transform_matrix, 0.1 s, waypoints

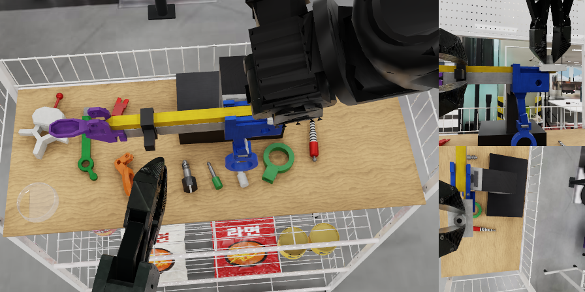R 545 -70 242, 37 -17 -91, 3 -98 19, 15. L 482 94 204, 96 -26 4, 4 -1 -100, 24. Camera 239 38 774, 43 -3 -90, -8 -100 0
right matrix: 0.929 0.027 0.368 0.545 0.095 -0.981 -0.167 -0.070 0.357 0.190 -0.915 0.242; gripper: 0.015
left matrix: -0.262 0.039 0.964 0.482 -0.965 -0.015 -0.261 0.094 0.004 -0.999 0.042 0.204; gripper: 0.024

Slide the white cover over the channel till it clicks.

right matrix: 0.926 0.047 0.375 0.546 0.099 -0.988 -0.120 -0.063 0.365 0.148 -0.919 0.242; gripper: 0.000
left matrix: -0.267 0.030 0.963 0.483 -0.964 -0.019 -0.267 0.094 0.011 -0.999 0.034 0.204; gripper: 0.025
